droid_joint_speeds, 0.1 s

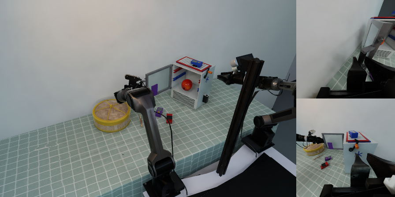R joints -17 54 -23 -73 -37 61, 299 -253 268, 92 35 -19, 35 -94 1, 29. L joints 0 122 -83 82 -55 -57, 527 136 177, 56 -79 -26, -82 -58 -1, 30. Camera -441 580 841, 73 -37 -58, -45 -89 0

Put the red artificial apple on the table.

[0.00, 0.00, 0.00, 0.00, 0.00, 0.00, 0.70, 0.22, -0.27, 0.42, 0.05, -0.23, 0.10, 0.68]
